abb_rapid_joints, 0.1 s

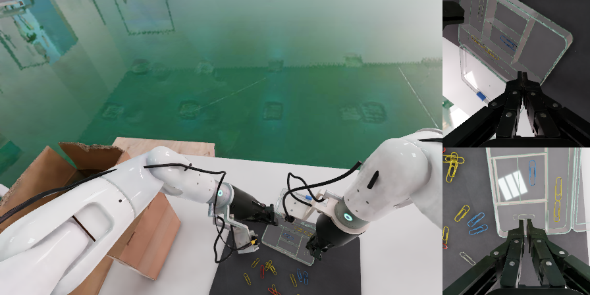R joints 96 -81 -79 44 -105 -76 51, 453 -90 49, 3 12 -99, 95 -31 -1, 4. L joints -81 75 55 -32 91 59 83, 507 12 36, 19 -55 -81, -14 81 -57, 0. Camera 225 20 713, 60 25 -76, 26 -96 -12
T_ROB_R: MoveAbsJ [95.9,-81.3,-79.3,44.1,-104.9,-76.1,50.7], vmax, fine, tool0;
T_ROB_R: g_MoveTo 3.7;
T_ROB_L: MoveAbsJ [-81.3,74.8,55.5,-31.6,91.0,58.9,83.4], vmax, fine, tool0;
T_ROB_L: g_MoveTo 0.0;

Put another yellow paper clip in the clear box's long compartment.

T_ROB_R: MoveAbsJ [95.4,-78.9,-77.1,45.1,-104.5,-75.4,63.7], vmax, fine, tool0;
T_ROB_R: g_MoveTo 0.0;
T_ROB_L: MoveAbsJ [-81.5,73.4,56.3,-35.7,92.2,59.4,79.6], vmax, fine, tool0;
